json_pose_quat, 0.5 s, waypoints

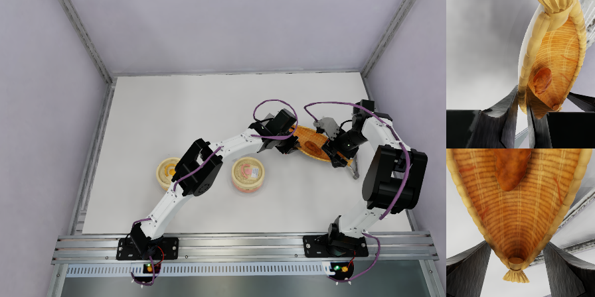R 295 -360 56, 16 24 -96, 78 -62 -3, 62. L 353 -222 48, 38 -56 -74, 43 -60 67, 7. Camera -172 36 968, 49 2 -87, -1 -100 -2
{"right": {"position": [0.295, -0.360, 0.056], "rotation": [0.075, -0.892, -0.427, -0.127], "gripper": 0.062}, "left": {"position": [0.353, -0.222, 0.048], "rotation": [0.346, 0.888, 0.282, 0.106], "gripper": 0.007}}

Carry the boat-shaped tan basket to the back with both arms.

{"right": {"position": [0.305, -0.344, 0.096], "rotation": [0.070, -0.894, -0.422, -0.131], "gripper": 0.021}, "left": {"position": [0.362, -0.208, 0.103], "rotation": [0.352, 0.887, 0.278, 0.110], "gripper": 0.000}}
